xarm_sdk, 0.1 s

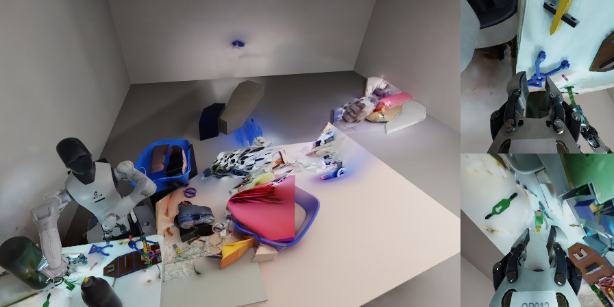R 453 -313 197, -35 -23 -91, -55 83 1, 36. L 281 -51 112, 0 -34 -94, 100 -6 2, 33. Camera 1532 217 1658, -66 42 -62, 53 85 0
right.set_servo_cartesian([453.4, -313.0, 197.3, 179.7, -24.9, -146.2])
right.set_gripper_position(246)
left.set_servo_cartesian([280.8, -50.5, 111.8, 179.0, 19.6, 86.3])
left.set_gripper_position(223)

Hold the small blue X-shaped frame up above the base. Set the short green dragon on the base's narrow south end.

right.set_servo_cartesian([453.3, -314.9, 197.3, 180.1, -25.1, -146.4])
right.set_gripper_position(257)
left.set_servo_cartesian([282.2, -56.7, 112.9, 180.3, 19.7, 87.1])
left.set_gripper_position(231)
